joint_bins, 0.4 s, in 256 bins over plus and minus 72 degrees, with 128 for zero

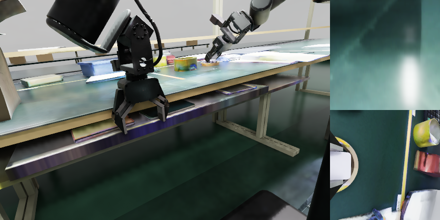R joints -53 -65 95 -108 -87 2 -37, 457 -252 33, 70 11 -71, 16 -99 -1, 44. L joints -37 78 -101 -125 107 13 49, 126 279 -62, 0 0 -100, 0 -100 0, 94. Camera -246 418 126, 82 -44 -35, -50 -86 -9

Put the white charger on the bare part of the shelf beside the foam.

126 125 127 123 126 131 127 60 128 128 128 128 128 128 128 223
